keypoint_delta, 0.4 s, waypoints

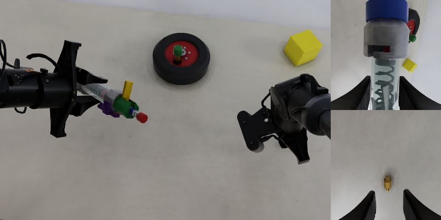R 262 661 302, 25 97 7, -20 -2 98, 32. L -128 516 330, 58 68 45, 23 -67 71, 30. Camera 722, 0 87 49, 100 0 0

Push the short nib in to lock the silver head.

R500500500 L518461482537489452560442488
